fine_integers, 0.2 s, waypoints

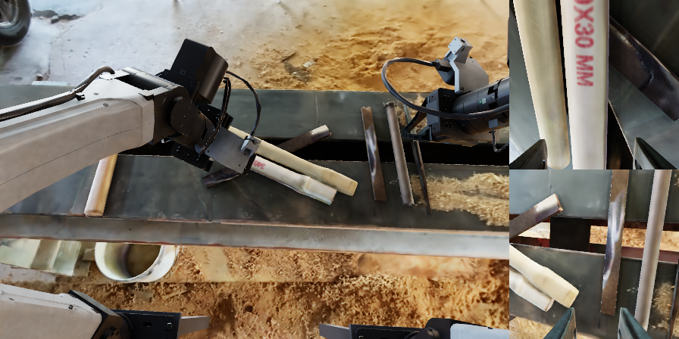R 329 -241 148, 28 30 -91, 10 -95 -28, 30. L 338 112 74, 35 -9 -93, -86 37 -36, 57. Camera 49 3 554, 44 5 -90, 5 -100 -3
32891,-24094,14751,-28125,-791,-4182,3004,33802,11198,7408,-15826,23874,-3957,5708

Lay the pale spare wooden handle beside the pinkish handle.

32885,-24093,14737,-28139,-780,-4165,2975,35668,12081,4287,-15895,23873,-4000,5820
